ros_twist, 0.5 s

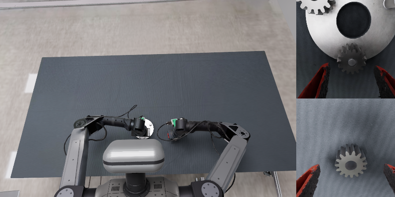R 308 -215 45, 1 0 -100, 16 -99 0, 73. L 323 -2 63, 3 -5 -100, -9 -99 5, 52. Camera 74 -44 1205, 40 0 -92, -3 -100 -1

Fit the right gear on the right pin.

right_twist: {linear: {x: 0.002, y: -0.002, z: -0.034}, angular: {x: 0.00, y: -0.01, z: -0.01}}
right_gripper: {position: 0.056}
left_twist: {linear: {x: 0.010, y: 0.019, z: 0.003}, angular: {x: -0.13, y: -0.30, z: -0.15}}
left_gripper: {position: 0.031}
